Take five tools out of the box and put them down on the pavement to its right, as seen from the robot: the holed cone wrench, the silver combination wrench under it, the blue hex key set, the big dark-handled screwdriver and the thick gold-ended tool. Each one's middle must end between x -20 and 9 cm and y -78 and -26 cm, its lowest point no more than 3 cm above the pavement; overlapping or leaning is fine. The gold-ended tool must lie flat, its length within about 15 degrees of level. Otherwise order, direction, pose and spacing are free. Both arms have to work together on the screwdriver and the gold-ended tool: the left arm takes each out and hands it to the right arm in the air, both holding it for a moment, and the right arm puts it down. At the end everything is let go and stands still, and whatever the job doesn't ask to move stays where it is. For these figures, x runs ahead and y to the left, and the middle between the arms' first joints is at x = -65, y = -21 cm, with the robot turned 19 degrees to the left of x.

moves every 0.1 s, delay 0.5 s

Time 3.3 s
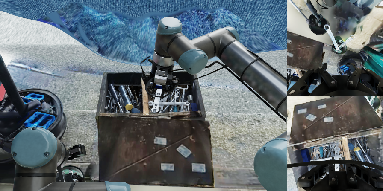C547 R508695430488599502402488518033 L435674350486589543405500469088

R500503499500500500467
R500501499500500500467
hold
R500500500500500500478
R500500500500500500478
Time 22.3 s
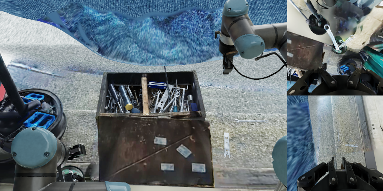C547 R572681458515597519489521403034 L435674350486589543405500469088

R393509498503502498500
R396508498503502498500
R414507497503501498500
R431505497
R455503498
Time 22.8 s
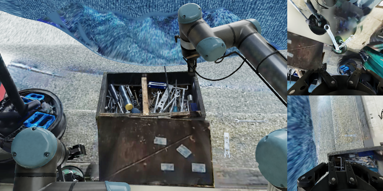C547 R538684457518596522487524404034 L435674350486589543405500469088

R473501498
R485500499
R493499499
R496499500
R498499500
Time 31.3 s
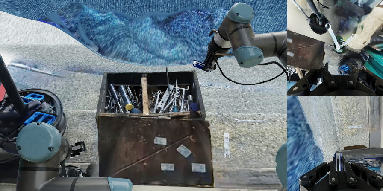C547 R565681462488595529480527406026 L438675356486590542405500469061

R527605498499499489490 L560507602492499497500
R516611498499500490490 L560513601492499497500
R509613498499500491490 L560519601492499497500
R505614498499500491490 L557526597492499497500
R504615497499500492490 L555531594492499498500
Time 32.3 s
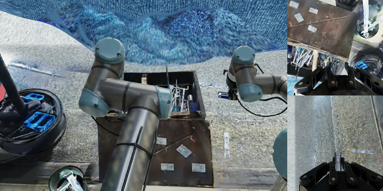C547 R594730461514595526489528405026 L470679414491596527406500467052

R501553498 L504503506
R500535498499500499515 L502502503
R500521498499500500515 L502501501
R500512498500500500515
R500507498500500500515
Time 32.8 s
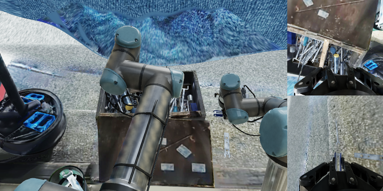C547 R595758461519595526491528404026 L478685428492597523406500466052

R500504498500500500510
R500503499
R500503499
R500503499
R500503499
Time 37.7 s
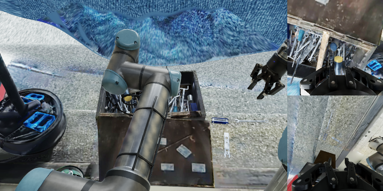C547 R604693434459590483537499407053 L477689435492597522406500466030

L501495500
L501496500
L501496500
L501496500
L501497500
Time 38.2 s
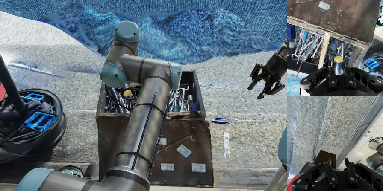C547 R604693434459590483537500407053 L477686435492597522406500466030

L501497500
L501497500
L501497500
L501497500
L500497500
L500498500
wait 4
R496493500 L507497497500504500490
R492486500500499500500 L515494495500509500490
R480468500500498500500 L533489490500523500490
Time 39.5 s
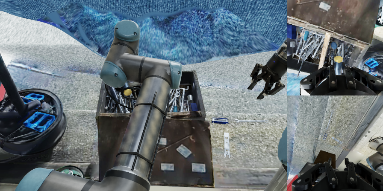C547 R604693434459590483537500407053 L477684435492597523406500466030

R470451500500496500500 L549486485499534500490
R454440499500495501500 L562486481499545500490
R441433499500494501500 L570487478499553500490
R426438497500493501500 L573491477500557500490
R415445495500493501500 L573494476500559500490
R406459493500494501500 L573497476500560500490
R400471492500494501500 L572500477500561500490
R400482491500495501500 L570501477500560500490
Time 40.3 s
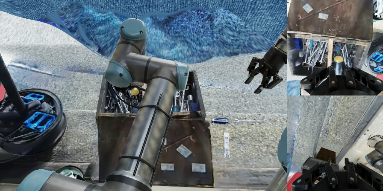C547 R596680434460590482540500408053 L490680431499597524400500496030

R401490491500495501500 L568502478500558500490
R418494492500496501500 L557502482500549500490
R434497494500497500500 L546503485500539500490
R457499496 L531503490500526500490
R474499498 L519503494500516500490
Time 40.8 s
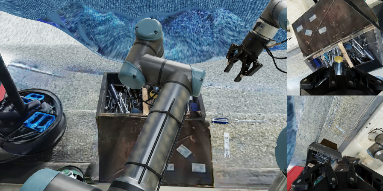C547 R569667432460589479546500411053 L512679424513597520417500555030

R486500499 L510502497500509500490
R493500500 L505502499500504500490
R496500501 L503502500
R498500501 L502502500
L501502500
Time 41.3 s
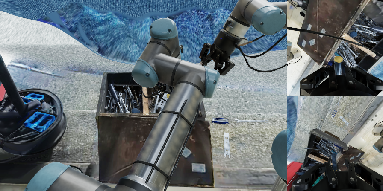C547 R548666430461589478549500413053 L526679420521597513447500585030

L501502500
L501502501
L501502500
L500502500
hold
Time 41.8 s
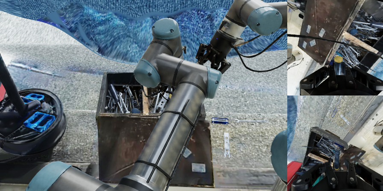C547 R547666430461589478549500413053 L528679419521597512450500587030

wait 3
R496509497
R492518494
R487532490
R482543486
R483542487
R484538488
R489526491500500500460
R493516494500500500460
R497509496500500500460
R499504498
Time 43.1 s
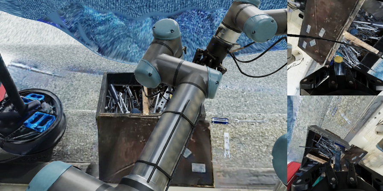C547 R543673428461589478549500413053 L528679419521597512450500587030

R500502498500500500462
R500500499500500500472
R500500499499500500472
R501500499499500500472
hold
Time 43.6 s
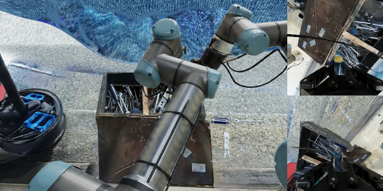C547 R540680426461589478549500413029 L527679419521597512450500587030

L501499501500500500523
L501499501500500500523
L501499501500500500523
L501499501500500500523
L500499500500500500520
L500501500
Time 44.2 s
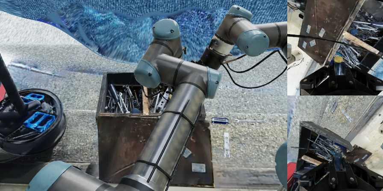C547 R540680426461589478549500413029 L527680419521597512450500587030

hold
hold
hold
hold
hold
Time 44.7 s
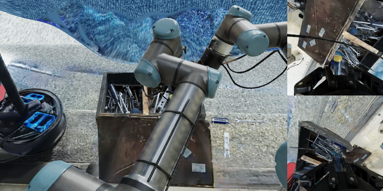C547 R540680426461589477549499413029 L527679420521597512450500587053

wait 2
L496493497
L491486495
R508500501 L475470494500494500500
R517500502500501500490 L459455493501488501500
R540499505501503500490 L444462503501473502500
R562499507500505500490 L434473514500461503500
R582499510500507499490 L429487523500451503500
R596499511500508499490 L427496530500444504500
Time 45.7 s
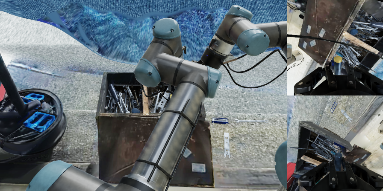C547 R541680426461589477549499413029 L526678419521597512450500587053

R605499512500509499490 L425504533501441504500
R610499512500509499490 L425510535500439504500
R612502512500509499490 L423517535501439504500
R612505512500509499490 L422523535501439504500
R611514512500509499490 L422533533501440504500
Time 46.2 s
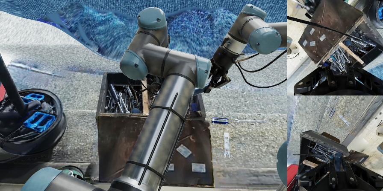C547 R557680429460589480545500411029 L509670422513598517423499564053

R609522512500509499490 L423541531501442504500
R603537512500509499490 L435540525500452504500
R598550512500509499490 L447537519500462503500
R586567512500509499490 L465526513500475502500
R576579511500509500490 L479516508500485501500
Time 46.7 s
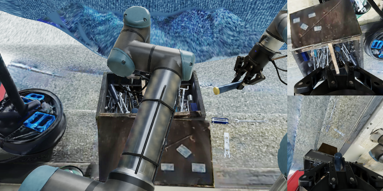C547 R590680434459590484536500407029 L486675432496598520400494506053

R560591509500508500490 L488509504500492501500
R548600507500507500490 L494505502500496500500
R536606505500506500490 L497502501
R528610504500505499490 L498501501
R523612504500504499490
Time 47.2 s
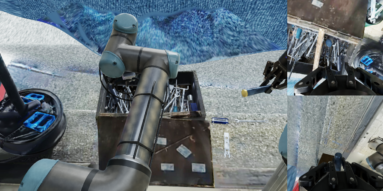C547 R619694438459590488527500404029 L470685438485598516407491465053

R520612503500504499490
R517611503500504500490
R515609503500504500490
R511599501
R507589500
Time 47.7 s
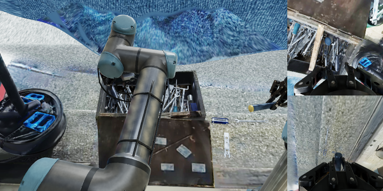C547 R632724441458590491521500402029 L468686438484598515408491462053

R504569499
R501552499
R500534498499500500525
R499521498499500500525
R499511498499500500525
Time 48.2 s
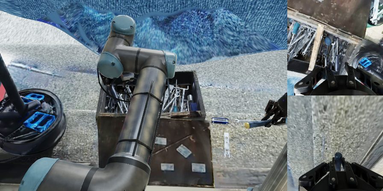C547 R637756442458591493517501402029 L468687438484598515408491462053

R499506499499500500525
R499503499500500500518
R499502499
R500502499
R499502498
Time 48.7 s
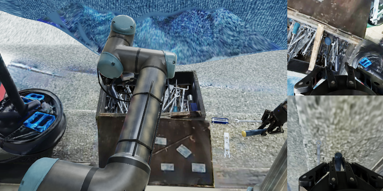C547 R637768442458591493517500401032 L468687438484598515408491462053

R499501499
hold
hold
hold
R500492499 L499508501500500500483
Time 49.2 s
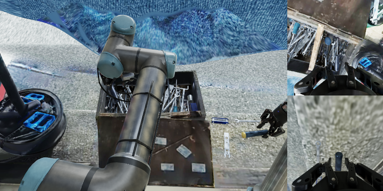C547 R637769442458591493517500401053 L468686439484598515408491462053

R500484499 L498516502500500500483
R495462498 L495533505500500500483
R492441498500498500500 L492549507
R480423495500496500500 L491555508500499500494
R469412493500494500500 L490557509
R460405491500493501500 L492548507
R455402489500492501500 L493538505
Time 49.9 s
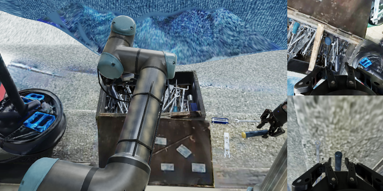C547 R637767442458591493517500401053 L468688439484598516408491462042

R452401488500491501500 L496526503
R451401488500491501500 L497516502
R450400488500491500500 L498510501500500500465
R450400487500491500500 L499506501500500500465
R451403488500491500500 L499505500500500500465
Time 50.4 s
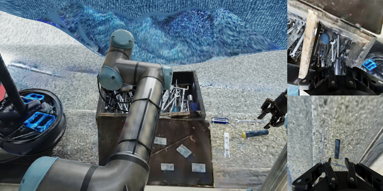C547 R629743440458590491522500402053 L466703441484597516408491461035

R453406488500492501500 L499504500
R461422489500493501500 L499503500500500500476
R469438491500495501500 L499503499499500500476
R479458494500496500500 L499503499499500500476
R487475496 L499503499
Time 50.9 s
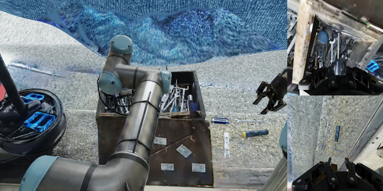C547 R615714437459590487531500405053 L465706442484597516408492461024

R493486498 L499503499
R496493498 L499503499
R498496499 L499503500
R499497499 L499503500
R500498499 L499503500
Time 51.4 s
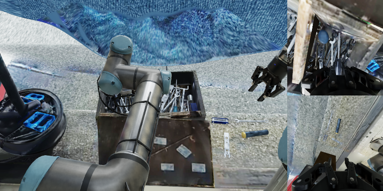C547 R605694435459590484537500407053 L465706442484597516408492461024

L499503500
L499503500
L499503499
L499503499
L499503499
L499503499
L499503499
L499497499
L499492499
L499476500
L500460501
L500446501
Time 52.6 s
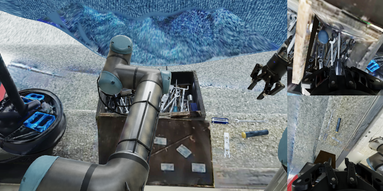C547 R604693434459590484537500407053 L465706442484597516408492461024

L500437500
L500443500
L500452500
L500468500
L500481500
L500490500
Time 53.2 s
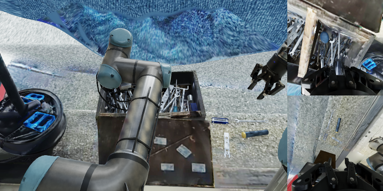C547 R604693434459590484537500407053 L465696442484598515408491461024

L500495500
L500498501
hold
hold
hold
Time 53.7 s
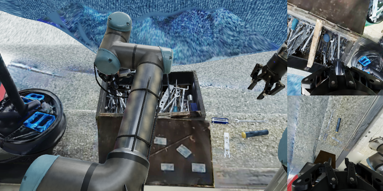C547 R604693434459590484537500407053 L465685442484598515408491461024

hold
R496493500 L508498497500505500490
R492487500 L517495494500510500490
R479468500499498500500 L539489486500523499490
R467452500499496501500 L560483478500535498490
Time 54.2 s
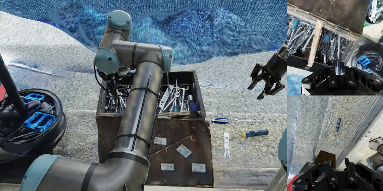C547 R604693434459590484537500407053 L465684442484598515408491461024

R451441499499495501500 L576482472500546497490
R438434497499494501500 L587483467499554497490
R423439495499494501500 L590488466499558496490
R413446493500493501500 L591492465499561496490
R404461491500494501500 L590496465499562496490
R399473489500494501500 L590498465499563496490
R399484488499494501500 L588499466499562496490
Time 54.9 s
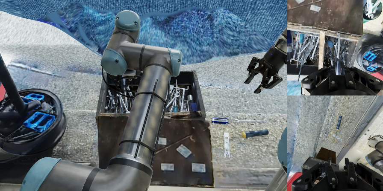C547 R595681434459590482540500408053 L480681437491598519401493492024

R400491488499495500500 L586500466499561496490
R417495490500496500500 L572500472499551496490
R433497492500497500500 L558500476500542497490
R456498494 L538500484500528498490
R473499497 L523500490500517499490
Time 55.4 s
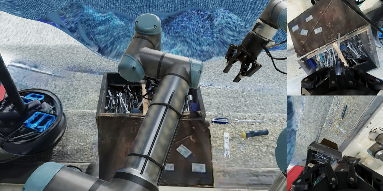C547 R568668432460589479546500411053 L508679427508598517415497553024

R485499498 L513500495500509499490
R493500499 L506500497500504500490
R496500499 L503500498
R498500500 L502500499
hold
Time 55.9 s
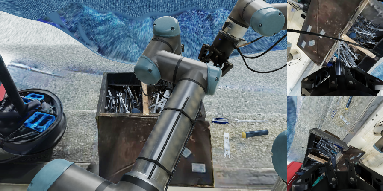C547 R547666430461589478549500413053 L526679420517598511447500585024

hold
hold
hold
R495508497
R491517495
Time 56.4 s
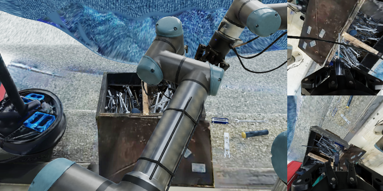C547 R546666430461589478549500413053 L527679419518598510450500587024

R485532491
R481543488
R482542488
R484538489
R489526492500500500460
R493517495500500500460
R496509497500500500460
R498504498
R499502498500500500462
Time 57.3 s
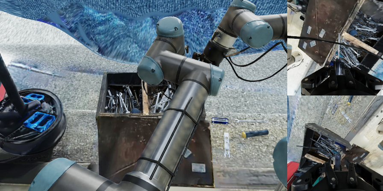C547 R541677427461589478549500413053 L527679419518598510450500587024

R500501498500500500475
R500501499500500500475
R500501499500500500475
L500500500500500499528
L500500500500500499528
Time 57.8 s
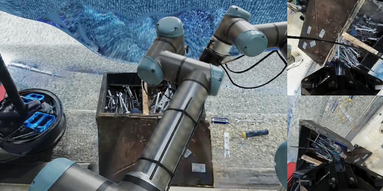C547 R539681426461589478549500413026 L527679419517598510450500587025

L500499500500500499528
L500499500500500500528
L500500500500500500524
L499500500500500501508
hold
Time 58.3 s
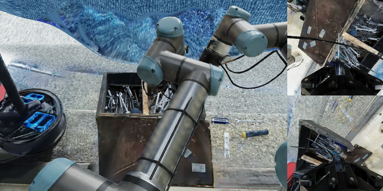C547 R539681426461589478549500413026 L527680419518598510450500587024

hold
hold
hold
hold
hold
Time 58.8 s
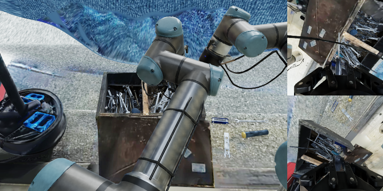C547 R539681426461589478549500413026 L527679419518598510450500587052

hold
L496494499
L493487496
R509500499 L479471488500498499500
R519499499500501500490 L465456481501496499500
R544499498500503500490 L445457469502489498500
R566499497500505500490 L429464460503482497500
R587499496500507500490 L417474453504476496500
R601499495500508500490 L410484449505471495500
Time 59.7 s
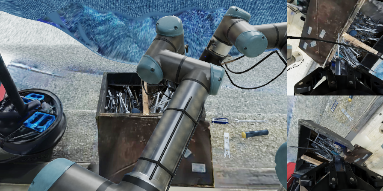C547 R539681426461589478549500413026 L526678419517598510450500587052

R610500494499509500490 L406489447506469495500
R614500494499509500490 L405491445506468494500
R616500493499509500490 L407493446506468495500
R616499493500509500490 L409494447505469495500
R617501493500509500490 L425495456504474496500
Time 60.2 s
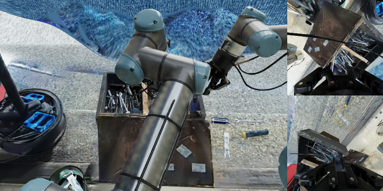C547 R556680426459589480545500411026 L507666408518597516437499578052

R617502493500510500490 L440497465503479496500
R616509493500510500490 L461498477502486497500
R615516493500510500490 L476500486502492498500
R610531492500510500490 L488500493501496499500
R606543492500510500490 L494501496
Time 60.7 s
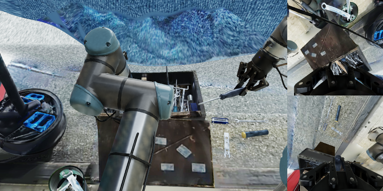C547 R587680425458589483538500407026 L482664394516595526417499556052

R595561493499509500490 L497501498
R585575494499509500490
R569589495499508500490
R556600495500508500490
R543607496500507500490
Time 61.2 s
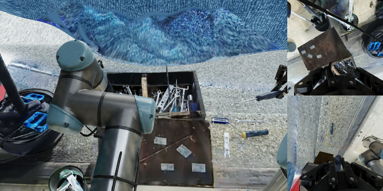C547 R625685423456589488527500404026 L470663387515594531410500543052

R533612496500506500490
R526615496500506500490
R521616496500506500490
R518615496500505500490
R517614497500505501490
